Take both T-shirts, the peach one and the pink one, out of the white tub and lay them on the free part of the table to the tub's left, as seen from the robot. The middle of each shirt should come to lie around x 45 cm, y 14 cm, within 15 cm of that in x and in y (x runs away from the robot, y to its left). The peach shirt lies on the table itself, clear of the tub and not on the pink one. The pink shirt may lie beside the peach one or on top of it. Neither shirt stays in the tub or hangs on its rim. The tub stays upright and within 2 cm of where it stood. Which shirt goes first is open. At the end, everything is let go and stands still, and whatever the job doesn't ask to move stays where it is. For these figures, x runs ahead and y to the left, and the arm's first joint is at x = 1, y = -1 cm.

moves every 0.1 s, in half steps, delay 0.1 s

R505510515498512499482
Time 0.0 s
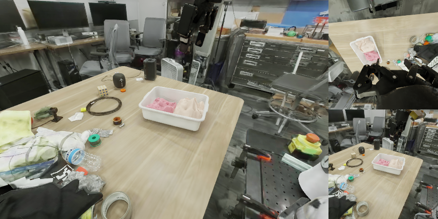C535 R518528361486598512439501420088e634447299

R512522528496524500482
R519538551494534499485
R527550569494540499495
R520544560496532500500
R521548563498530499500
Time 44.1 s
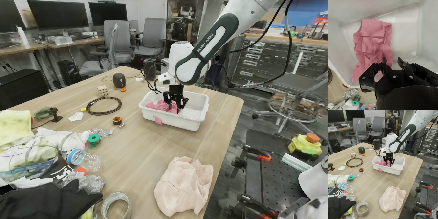C535 R516620414499600500584501445050e588479360

R504518498
R503518499
R501514498
R500510500
R497506501
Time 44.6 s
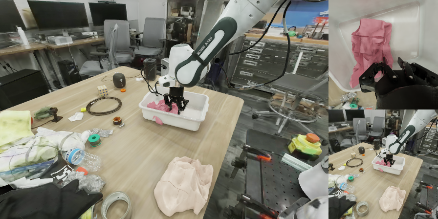C535 R517623413500600500584499445050e587481361

R497504501
R497504501
hold
hold
hold
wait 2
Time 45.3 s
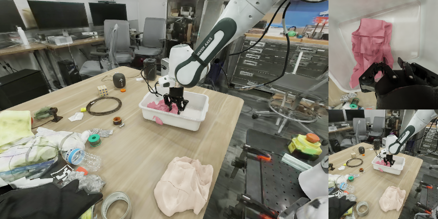C535 R517623413500600500584500445050e587481361

hold
hold
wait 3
R504504498
R506510497
R506512497
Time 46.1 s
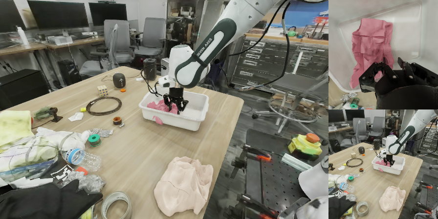C535 R516624414500600500584500445050e587481361

R507516495
R508520493
R509520492
R511518493
R511516493
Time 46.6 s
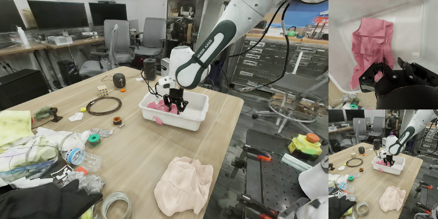C535 R516625414499600501584501445050e587482362

R511516493
R512516491
R512516491
R512516491
R512516491
R512516491
R512516491
R512516491
R512516491
R512516491
R512516491
R506508494499502497460
R501500498499502497460
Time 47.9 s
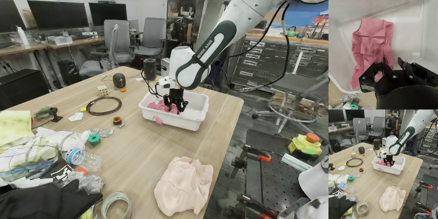C535 R516625414498600501584502445048e587482362

R502502497498500496460
R506504494498500496462
R508504493496500495472
R507504492496500495476
R507504492496500495476
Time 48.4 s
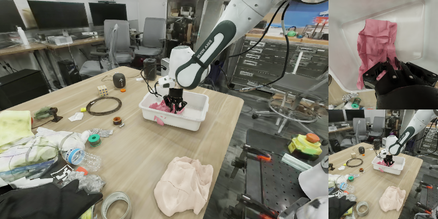C535 R515624415498600502583503445024e587482362

R507504492496500495476
R507504492
R507504492
R507504492
R507504492
R507504492
R507504492
R507504492
R507504492
R507504492
R507504492
R507504492
R507504492
R507504492
R513504489500500500522
R517504487502500504522
R517506487508500514522
R513508489516500523515
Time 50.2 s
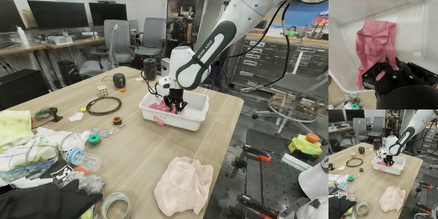C535 R516625414497600503583504445036e587482362

R511506490521500531506
R509502489522500534500
R510500487522500534500
R508498486520500533500
R503498488519500527500
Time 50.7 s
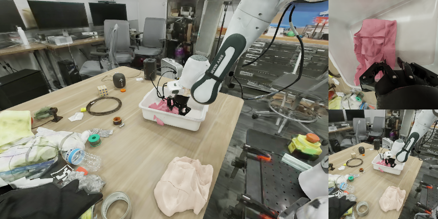C535 R516628414476596516580529447046e587482362

R499498490516500523500
R494496494510500515500
R495494497505500507500
R494490499
R496490500
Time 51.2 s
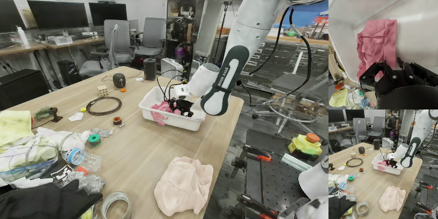C535 R517629413465591523576542450046e583484361

R496490500
R496490500
R496490500
R496490500
R496490500
R496490500
R497490501
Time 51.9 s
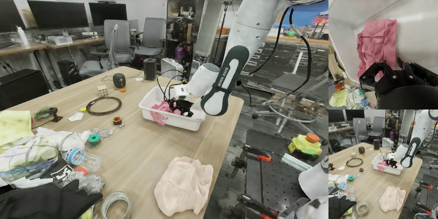C535 R516629413465591523576542450046e583484361

R497492501
R499492502
R499492502
R501492503
R501492503
R501492503
R501492503
R501492503
R501492503502500501460
R501492503502500501460
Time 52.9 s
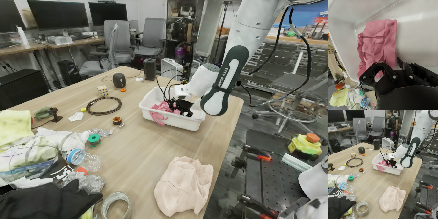C535 R516629413465591523576542450045e583484360

R501494503500500500460
R505498499498500499466
R506504497498500499474
R506504497498500499474
R506504497498500499474
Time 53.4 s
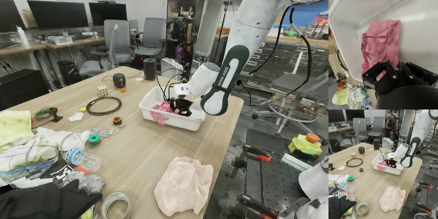C535 R515628413464590524575544451026e583483360

R506504497
R506504497
R506502497
R505502499
R504502498
R504502498
R504502498
R504502498
R504502498
R504502498
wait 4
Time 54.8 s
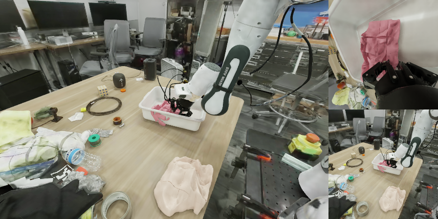C535 R516628413464590524575543450026e583483360

hold
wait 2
R500492500499500495490
R502482501497500494490
R502468504496500491490
R502454508494500490490
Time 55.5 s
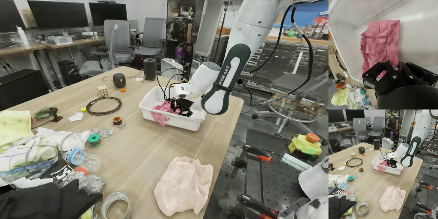C535 R516628413465591523576541450026e584482360

R502442513496500491490
R502432517495502493490
R502434517497502494490
R503440515497500494490
R501458514
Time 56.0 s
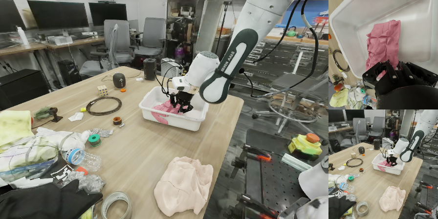C535 R517620413471594518578534448026e591476360

R500472512
R498482511
R497488510
R496488511
R495486513
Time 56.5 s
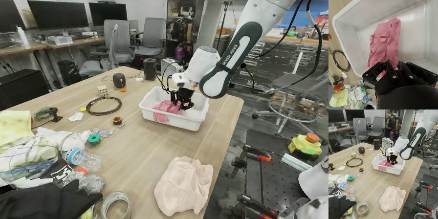C535 R518617413473595517579532448026e594474359

R495486513
R494486515
R495486513
R493488512
R493488512
R494490510
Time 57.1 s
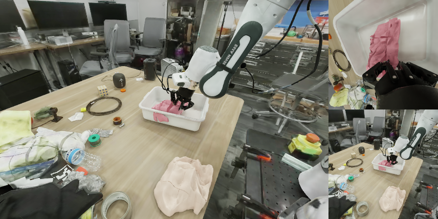C535 R518617413473595517579532448026e594474359

R496490511
R496476514500500496490
R495464516498500492490
R494442522495502488490
R494424526495502488490
R493406528493502489490
R493396528493502489490
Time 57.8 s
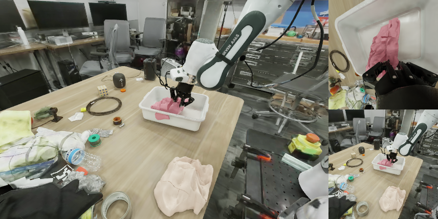C535 R519611414479597514581525447026e598470357

R492384525491502488490
R491376523491502488490
R487370518490502489490
R484366516490502489490
R483368513489502491490
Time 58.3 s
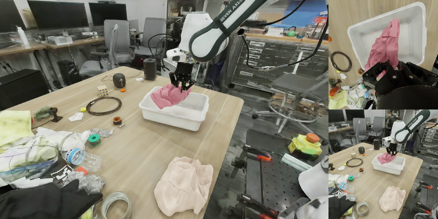C535 R520591417490599509583513446026e603463350

R481370512489502491490
R480380511488500493490
R478390510488500493490
R476408509490500497490
R472420509492502502490
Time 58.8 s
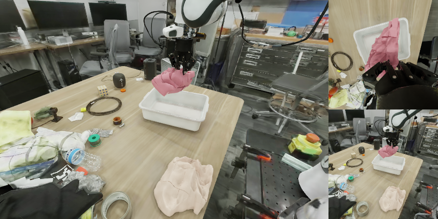C535 R521569418501600503584501445026e604458343

R471438506494502506490
R472448504494500506490
R473464503496500507490
R472474500496500507490
R472482500495500509490
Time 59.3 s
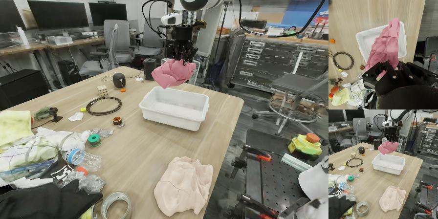C535 R521560419503600502583498445026e604458342

R472486500495500509490
R472486500497500510490
R474486501498500508490
R474486501498500508490
R474486501498500508490
R474486501498500508490
R474486501498500508490
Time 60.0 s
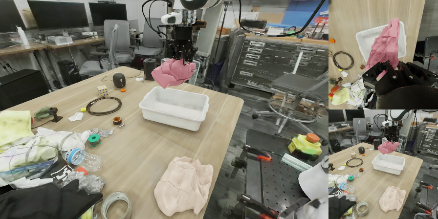C535 R521560419503600501583498445026e604457342

R477488503498500508490
R484492504
R492498507
R497502505
R497504505
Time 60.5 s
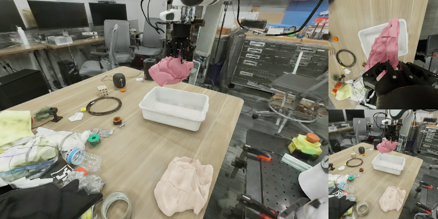C535 R518558418500600501584500445026e604457342

R499504506
R499504506
R499504506
R497504505
R497504505
R497504505
R497502505
R495502504
R496502502
R496504502
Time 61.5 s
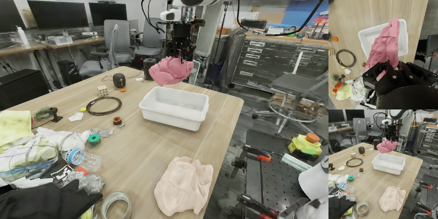C535 R518558419500600500583500445026e604457342

R496504502
R498504503
R498504503
R491504488
R483504474
R472504449500498500490
R468504432
R466504415501498498490
R467502406
R476500419
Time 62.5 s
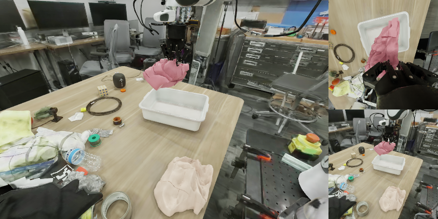C535 R511559409500600499586500448025e602457340

R477500420
R477500420503504502490
R473502415
R482502436505504503490
R480502435506504501490
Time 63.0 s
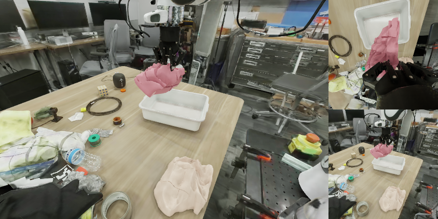C535 R504558394500600498587499450025e601455335

R478502431506504501490
R470504420505504503490
R476504435505504503490
R475502432505504503490
R472502428505504503490
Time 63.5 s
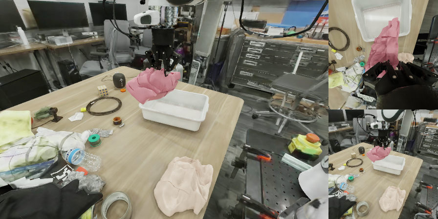C535 R499558381501600498587498451025e600454331

R467502421503504502490
R476502435503506502490
R474506434505506503490
R473508431505504503490
R468512424505504503490
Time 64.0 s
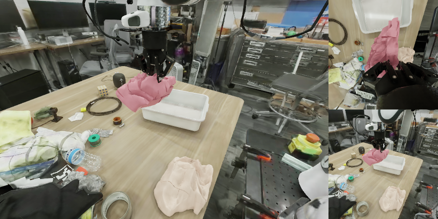C535 R493558368501600498588498452025e598454328

R473512438505504503490
R472524440505504503490
R471536442505504503490
R466548436505502503490
R471544451505502503490
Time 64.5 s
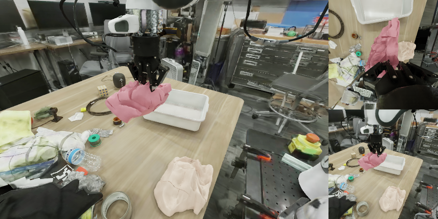C535 R488560354501600498588498452025e596454326

R472560461505502503490
R475576472505502503490
R476592474505502503490
R481578482
R485582489
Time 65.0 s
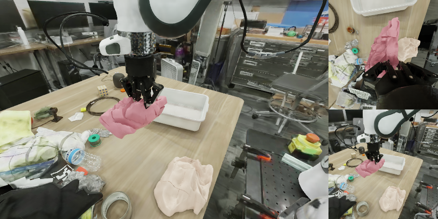C535 R484571346501600499588498453025e591457329

R489586498504504505490
R493596505504502505490
R494580503504502505490
R499584497
R504586493505504503490
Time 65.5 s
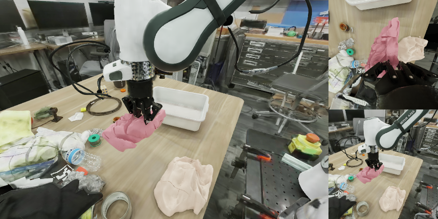C535 R484586345501600498589498454025e586461334

R511594490505504503490
R509576489504502505490
R514576485
R522578483504502505490
R524576482504502505490
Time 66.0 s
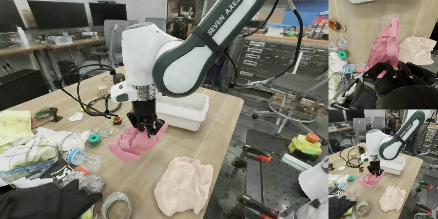C535 R486600344501600499588498453025e581466337

R532578477
R531574474
R527560477
R525550477
R521542480
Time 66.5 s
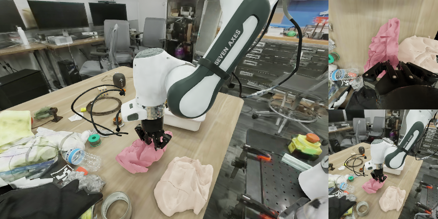C535 R492613341502600499588498453025e578469339

R518538481
R514528485
R512526484
R509522484
R509524484
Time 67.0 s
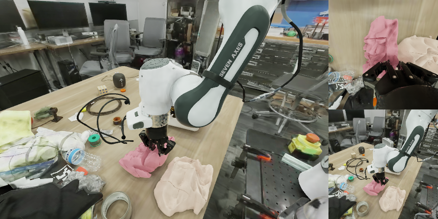C535 R496618339502600500588498453025e577470339

R506520485
R509522484
R509522484
R509522484
R506518485
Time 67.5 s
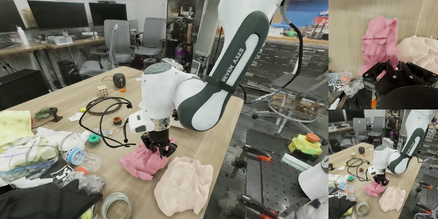C535 R497620338501600500588499453025e576471339

R504512486
R501510487
R500508488
R500508488
R500508488
R500508488
R500508488
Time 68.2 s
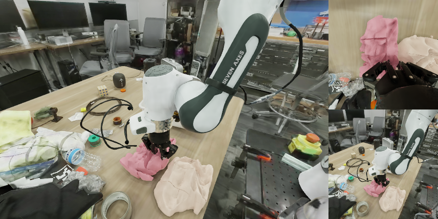C535 R498621338501600500588499453025e575471339

R502508489
R502506492
R502504497
hold
hold
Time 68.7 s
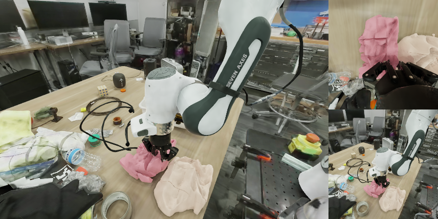C535 R498622337499600500588501453025e575472339

hold
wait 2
R501500498500500500520
R504498498500500500520
R503490499500500500520
R500480500500500500514
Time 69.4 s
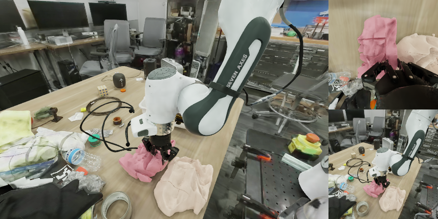C535 R498622337499600500588501453037e575471339

R499458502500500500505
R500434500
R503402499
R512378500
R517354494
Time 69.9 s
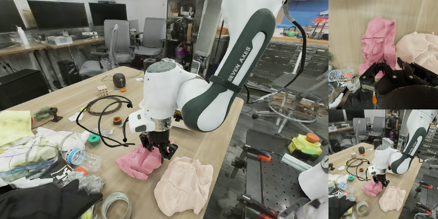C535 R495616336497600500587502451046e578469338

R522340490501498494500
R521336473503496495500
R517338459503496495500
R514354448503496495500
R512366444501496494500
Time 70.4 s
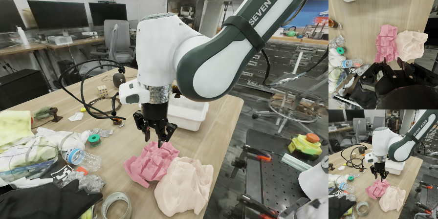C535 R493590332497600500587503451046e590457328

R511388449501496494500
R507402456500496493500
R504422465499496495500
R504436470496494495500
R506456478496494495500
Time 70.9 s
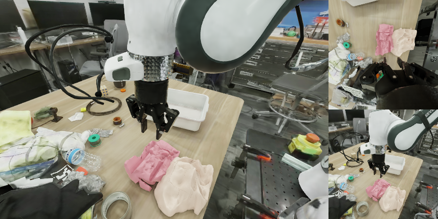C535 R492573324498600502587503450046e598451317

R507470483496494495500
R509478484496496495500
R509482484496496495500
R509482484496496495500
R508482486496496495500
R508482486496496495500
R508482486496496495500
R508482486496496495500
R508482486496496495500
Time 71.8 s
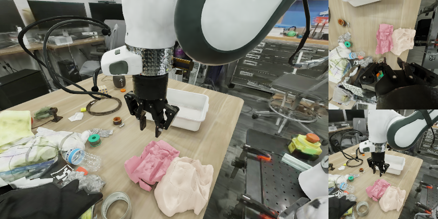C535 R492571323498600502587503451046e599451315

R507482488498496496500
R506486494
R505492499
R503496502
R503498502
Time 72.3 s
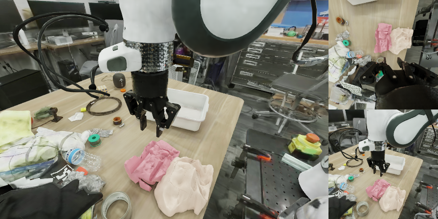C535 R492569321499600501588501452046e600450314

hold
hold
hold
hold
hold
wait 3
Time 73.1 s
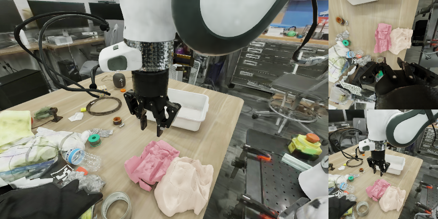C535 R493569321500600501588501452046e600450314

hold
hold
hold
hold
hold
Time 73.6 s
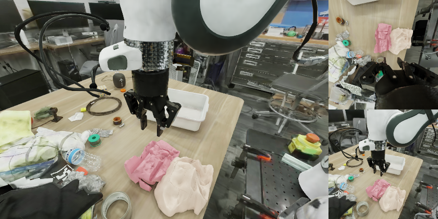C535 R493568321500600501588501452046e600450314

hold
hold
hold
hold
hold
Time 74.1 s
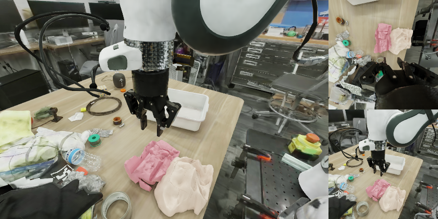C535 R493568321500600501588501452046e600450314

hold
hold
